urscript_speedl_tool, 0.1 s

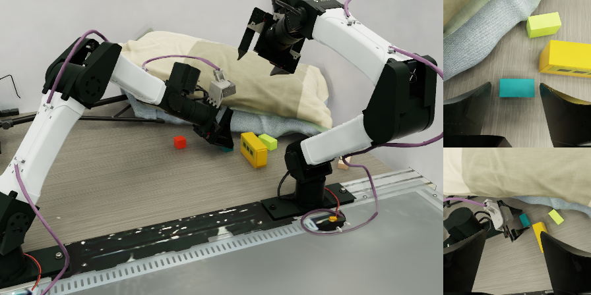R 83 323 1027, -27 49 83, 89 46 2, 87. L 5 549 1081, 77 51 39, 45 0 -89, 77. Camera 580, 0 47 88, 100 0 0

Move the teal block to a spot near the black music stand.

speedl(in_tool([0.000, 0.000, 0.000, 0.00, 0.00, 0.00]), a=5) # right
rq_move(0) # right
speedl(in_tool([0.004, 0.000, 0.010, -0.03, 0.01, 0.03]), a=5) # left
rq_move(57) # left
